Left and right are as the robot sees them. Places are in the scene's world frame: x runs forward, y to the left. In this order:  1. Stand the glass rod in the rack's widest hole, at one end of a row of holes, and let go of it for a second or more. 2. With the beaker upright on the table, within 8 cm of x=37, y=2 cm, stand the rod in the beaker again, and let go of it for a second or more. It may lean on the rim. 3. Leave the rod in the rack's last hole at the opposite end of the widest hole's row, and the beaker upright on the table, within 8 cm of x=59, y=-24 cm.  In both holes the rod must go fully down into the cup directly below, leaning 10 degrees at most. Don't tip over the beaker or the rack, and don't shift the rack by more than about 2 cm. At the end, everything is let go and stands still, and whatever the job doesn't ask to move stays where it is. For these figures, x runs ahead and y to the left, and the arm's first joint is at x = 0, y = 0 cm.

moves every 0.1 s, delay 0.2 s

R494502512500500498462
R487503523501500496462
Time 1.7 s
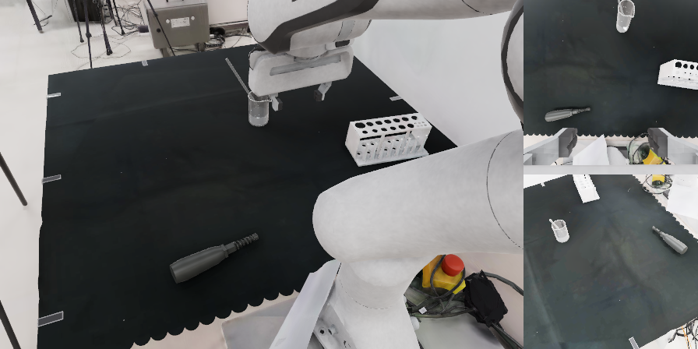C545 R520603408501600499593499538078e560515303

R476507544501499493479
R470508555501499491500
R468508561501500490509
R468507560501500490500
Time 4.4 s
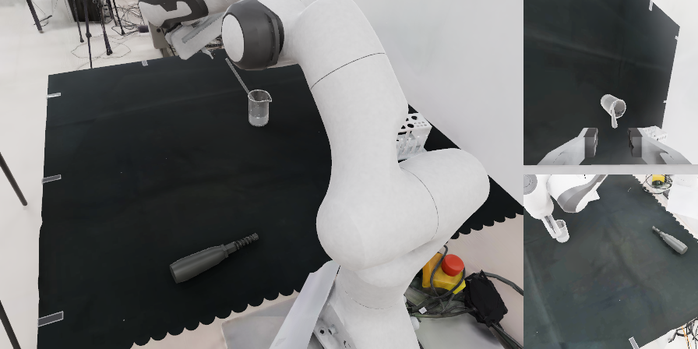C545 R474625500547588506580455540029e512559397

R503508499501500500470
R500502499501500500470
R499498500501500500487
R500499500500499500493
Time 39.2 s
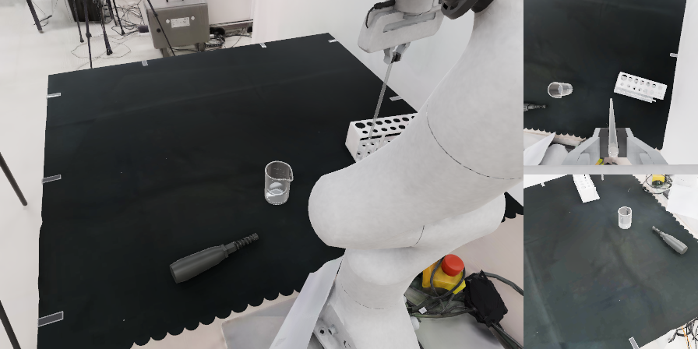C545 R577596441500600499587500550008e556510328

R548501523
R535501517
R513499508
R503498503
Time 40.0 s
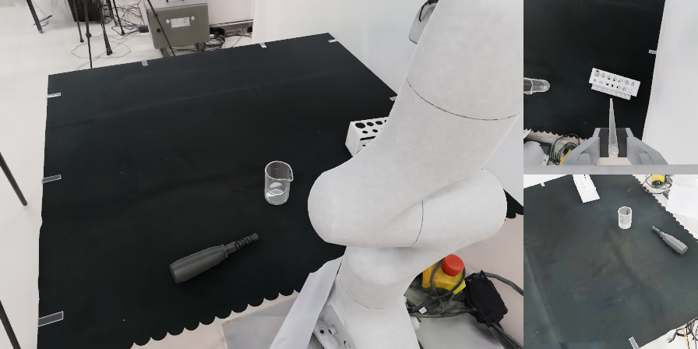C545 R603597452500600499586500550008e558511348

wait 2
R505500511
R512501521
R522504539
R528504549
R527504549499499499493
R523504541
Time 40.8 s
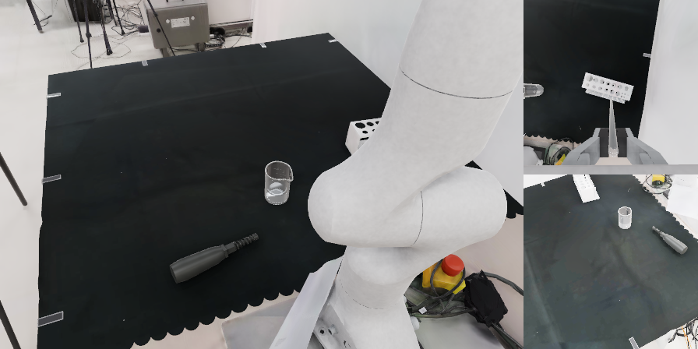C545 R609598464501600500587500550008e558514358

R514509524
R509515512
R503528503
R500536502
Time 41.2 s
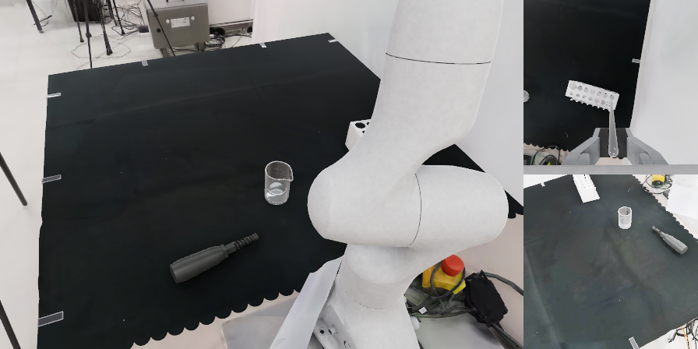C545 R617602478502600498586500550008e559523376

R500546500
R501549500
R502537500
R501523501
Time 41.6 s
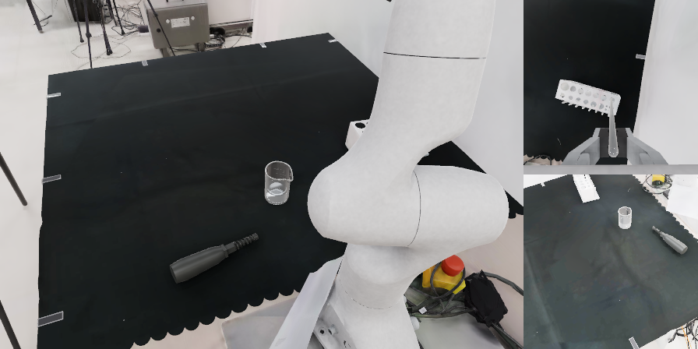C545 R617618478501600498586500551008e560526380

R500508501
R500506500
R501506500
R501506500
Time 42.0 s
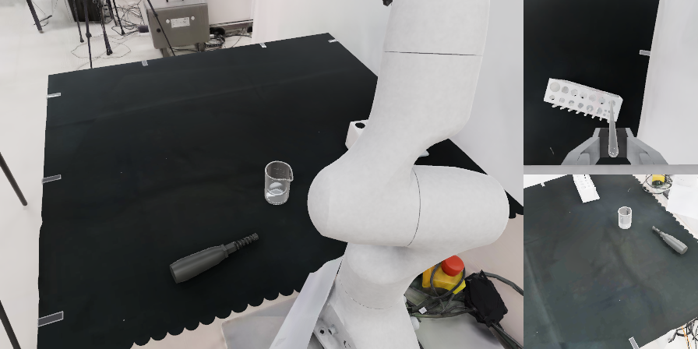C545 R617626479501600498586500551008e560529384

R501505499
R501505499
R501505499
R501505500
R501505499
R501505499
R501505499
R501505500
R501503500
R501502499
R501502499500500500533
R501502499500500500533
R500502500500500500528
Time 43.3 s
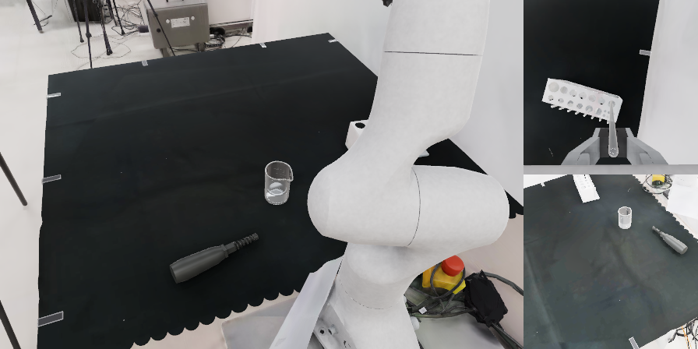C545 R617627479501600498586500551010e561529384

R500501501501500500506
R501500500
hold
hold
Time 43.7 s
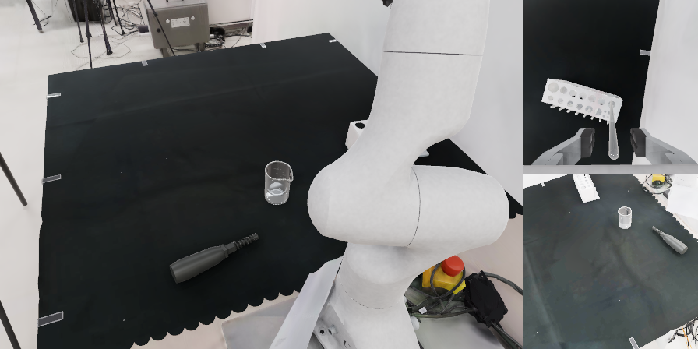C545 R617628479501600499586499550039e561529384

hold
hold
R500485500500500500530
R500470500500500500530
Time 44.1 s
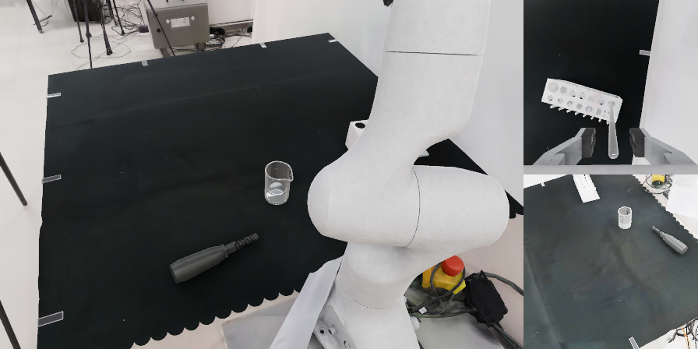C545 R617628478501600499586499550038e561528383

R491459492499500500516
R482461484
R462481472499501500500
R451496464
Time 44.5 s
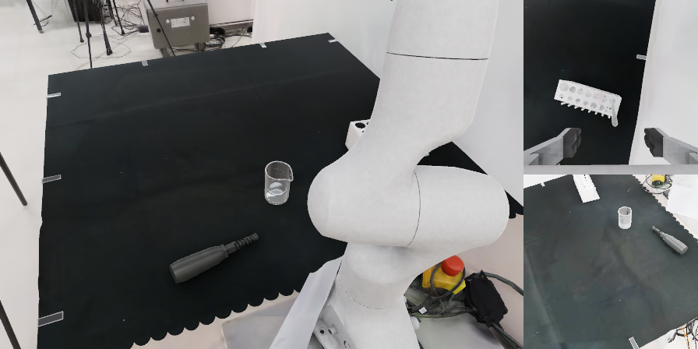C545 R616617478501600500586500551070e560525379

R445514462500502499500
R445519467
R446522469
R446520470501501499500
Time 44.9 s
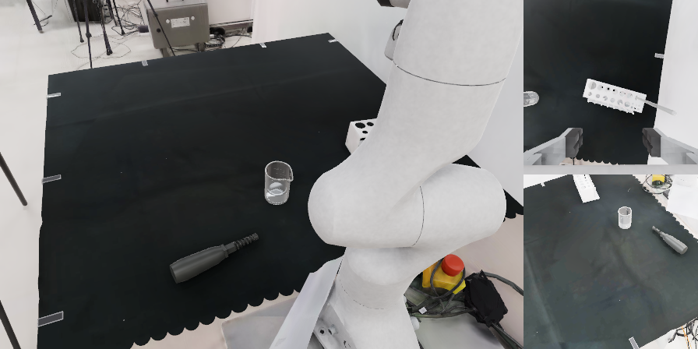C545 R594615463500600499587500549066e556515361

R446519469
R445520469501502500500
R445521469
R446521470
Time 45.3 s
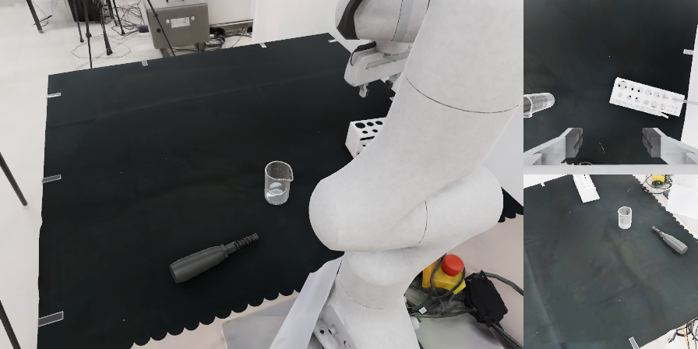C545 R570623450500600499588500548066e553511350

R446520470500502499500
R446520470
R446520470
R446520470501501500500
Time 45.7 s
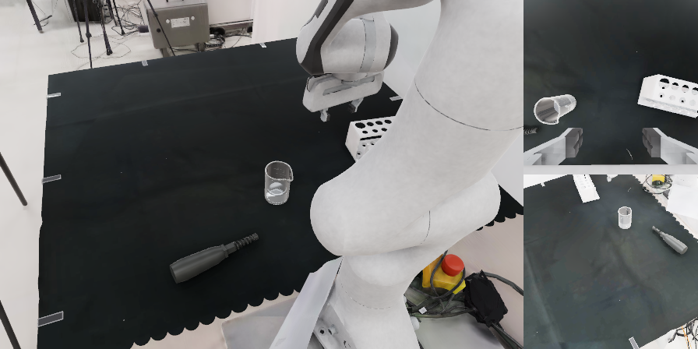C545 R546632437501600499589500546066e551510344

R446521469501502500512
R446522468501502500512
R459526475500502500506
R471529482
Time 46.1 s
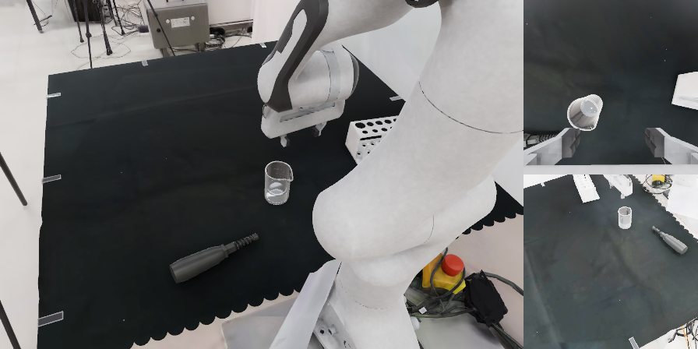C545 R523641423501600500589499545076e547510343

R489518494
R496505499
R501496502
hold
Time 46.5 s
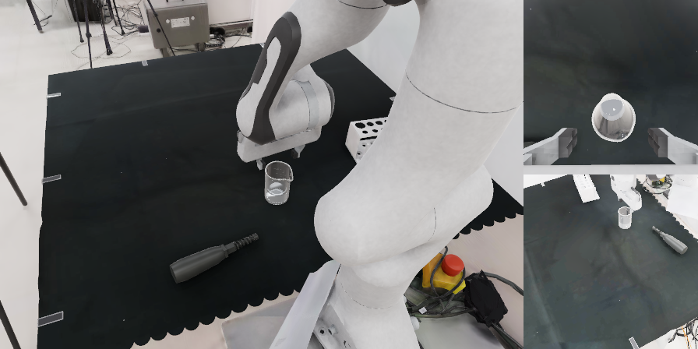C545 R513650416501600500590499544079e542511349

hold
hold
hold
hold
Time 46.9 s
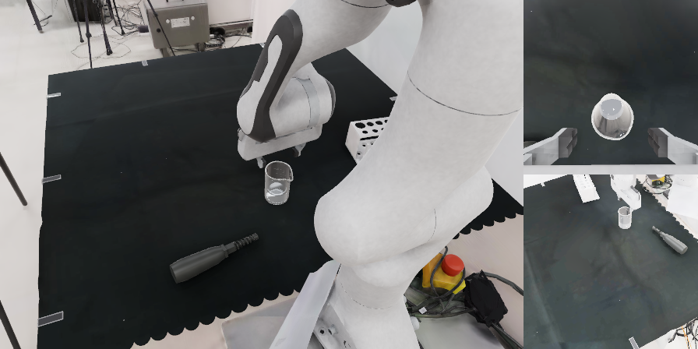C545 R513649417501600500590499544079e542511348

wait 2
R500510501
R500520501
R500523501
R500517502
R500512501
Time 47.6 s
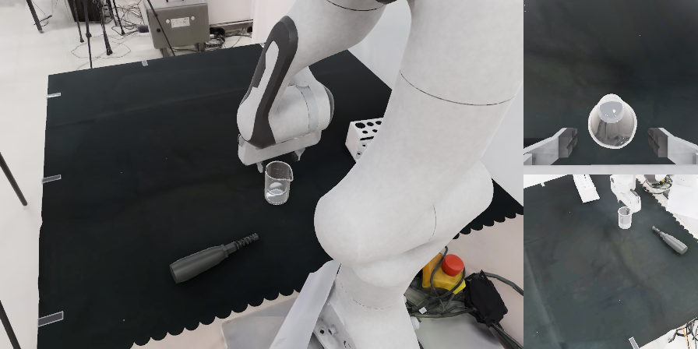C545 R513655417501600499590499544079e540513354

R500513500
R500515500
R500514500
R500512500
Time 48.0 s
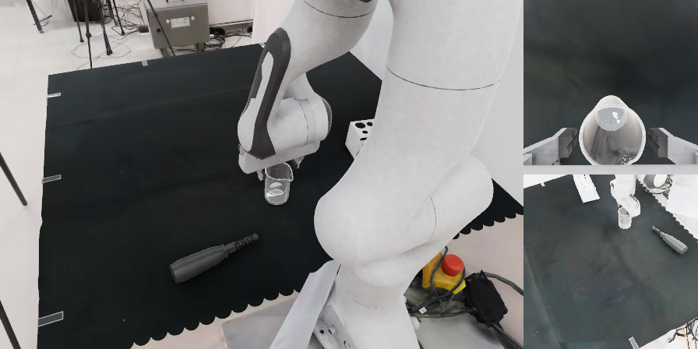C545 R513661417501600499590499544079e537516361

R500510500
R499505500500500501495
R499501500500500501495
R500498500500500500494
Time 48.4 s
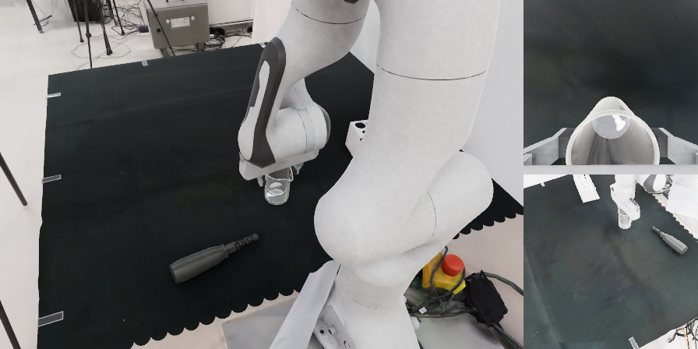C545 R513666417501600500590499544076e535518366

R500499500500500500494
R500499499500500500495
R500499499500500500494
R500499500500500500495
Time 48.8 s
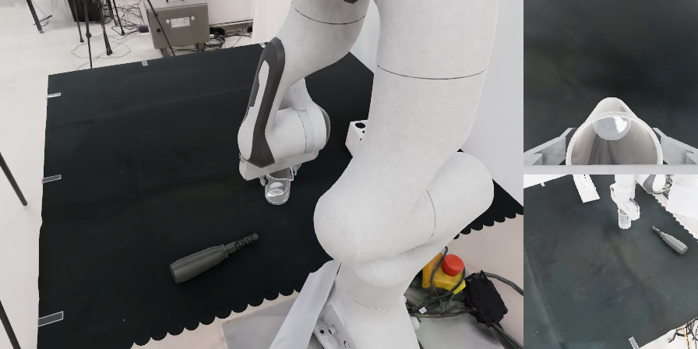C545 R513666417500600500590500544066e535518366

R500499500500500500495
R500500500500500500507
hold
hold
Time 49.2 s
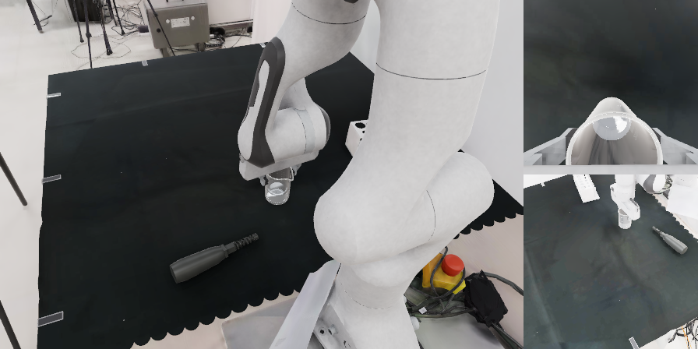C545 R513666417500600499590500544066e535518366

hold
R500489500
R500478500
R507475513
R515482525
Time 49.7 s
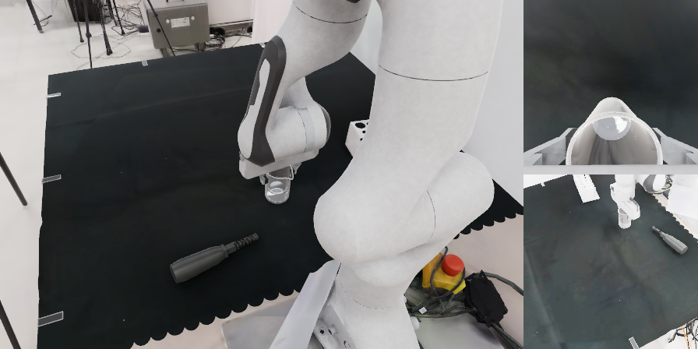C545 R513663417500600500590500544066e536517365

R525495542
R527501549
R526503552
R525502551
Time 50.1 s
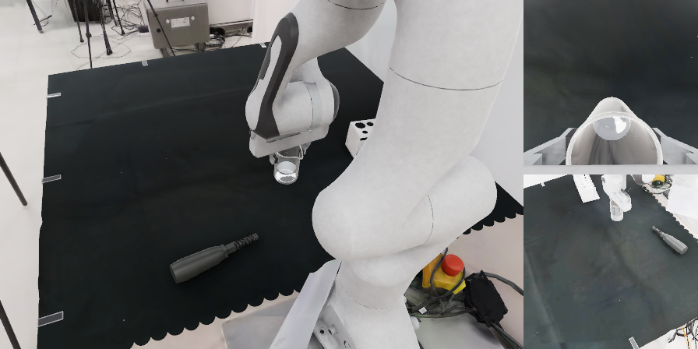C545 R521657429500600500590500543066e540516362

R525500549
R526500550
R526501550
R525501551
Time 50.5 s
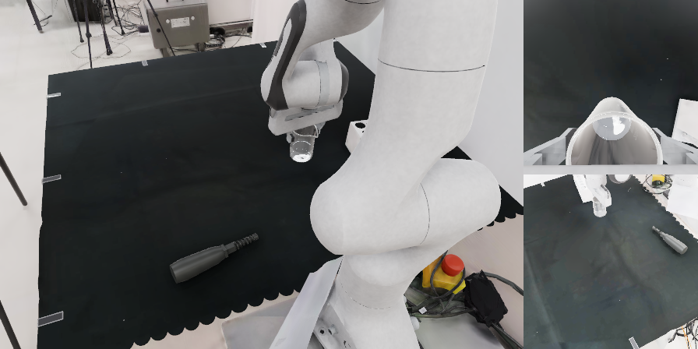C545 R532657451501600500590499543066e542521373

R525501550
R525501551
R525501551
R525501551
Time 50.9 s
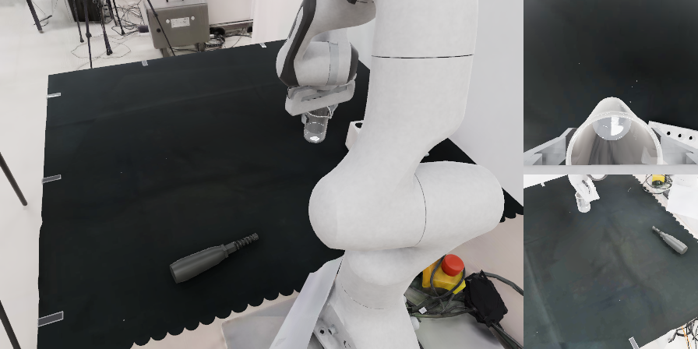C545 R544657472501600500590499543066e545528384

R518509537
R511518525
R502522509
R499520504
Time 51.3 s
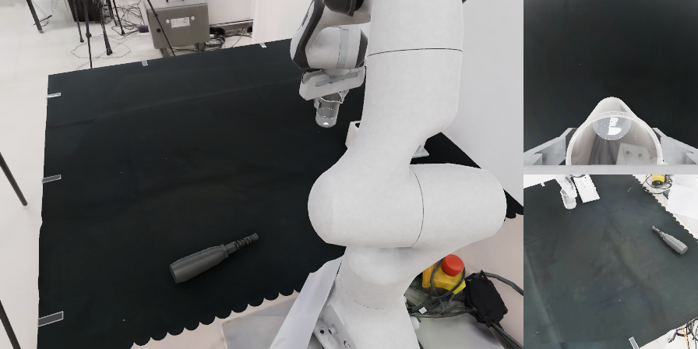C545 R554659489501600499590500543066e548538394

R498512500
R499507501
R499503502
R499501502
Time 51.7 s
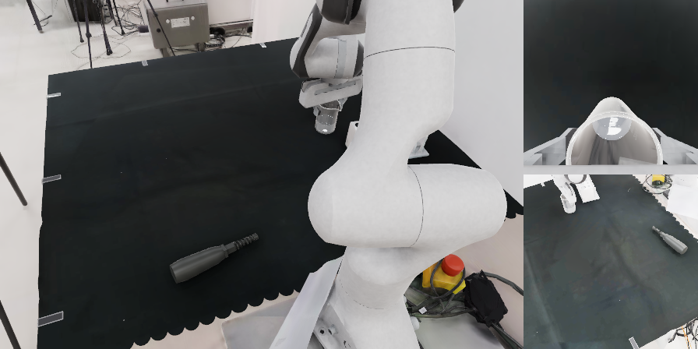C545 R554666491501600499590500543066e548543398

hold
hold
hold
R499501500500500500514
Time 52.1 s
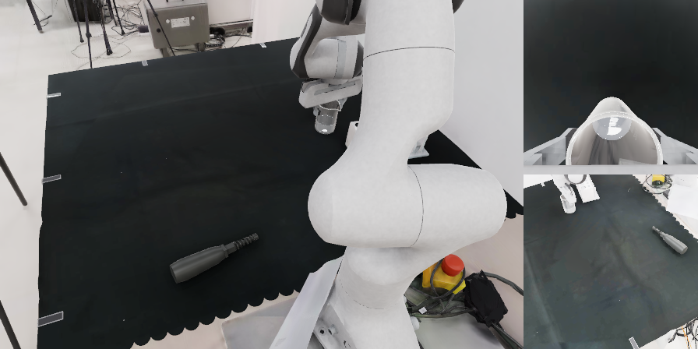C545 R554666491501600499590500543066e548543398

R499501500500500500513
R500501500500500500509
hold
hold
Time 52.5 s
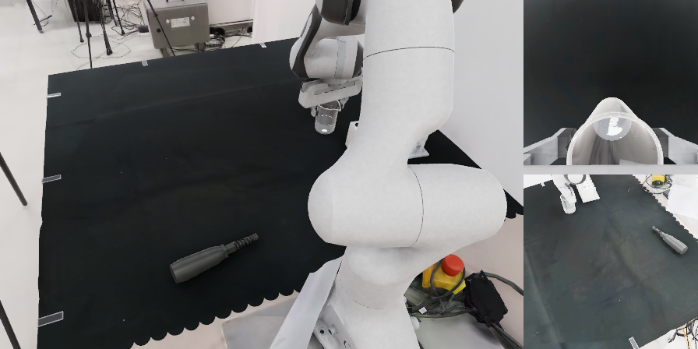C545 R554666491500600499590500543079e548543398

hold
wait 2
R500489500
R500478500
R500464498
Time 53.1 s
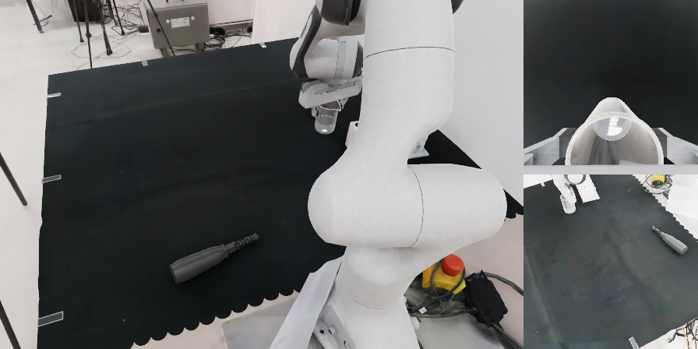C545 R554666491500600500590500543077e548543398

R500460497
R500456497
R500453498
R500463498
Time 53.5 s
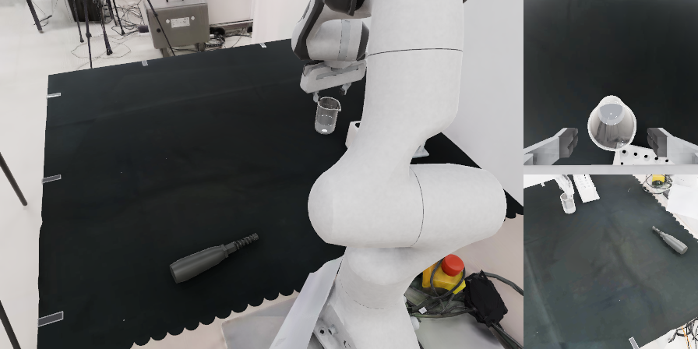C545 R554651492500600500590500544077e548536392

R501476498
R501493498
R501498499
hold
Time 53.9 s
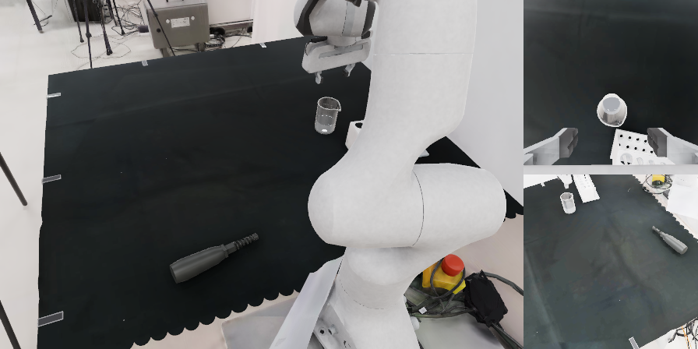C545 R553638492500600500590500544077e548530387

hold
hold
hold
hold
hold
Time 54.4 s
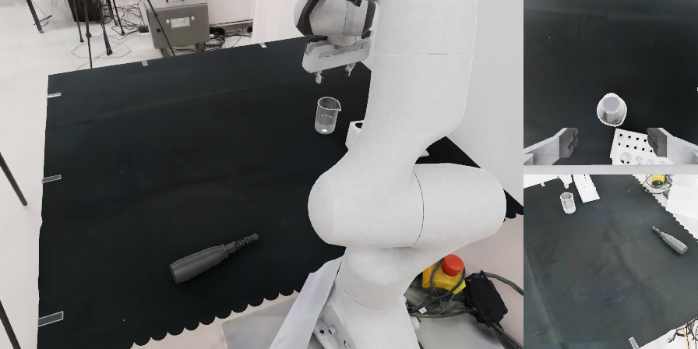C545 R554637492500600500590500544077e548530386

hold
hold
hold
hold
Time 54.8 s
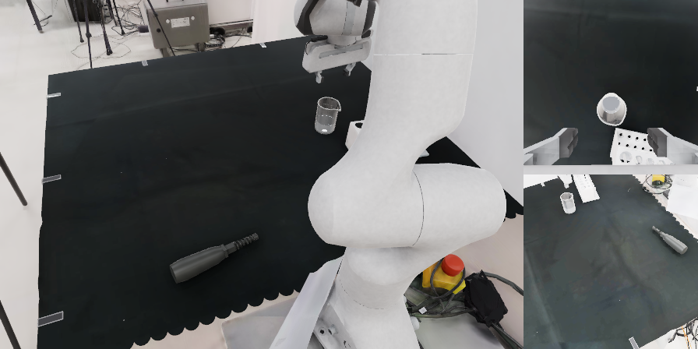C545 R554637491500600499590500543077e548530386

hold
hold
hold
hold
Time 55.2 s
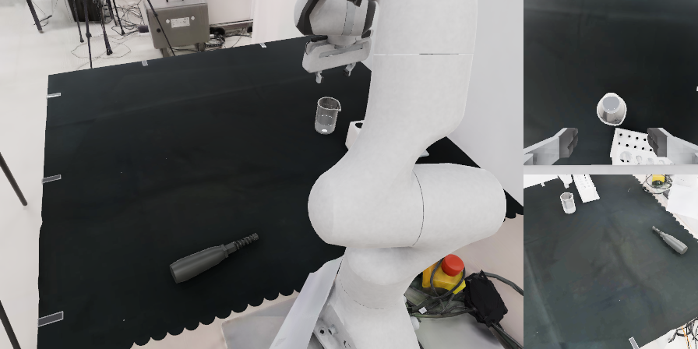C545 R554637491500600499590500543077e548530386

done
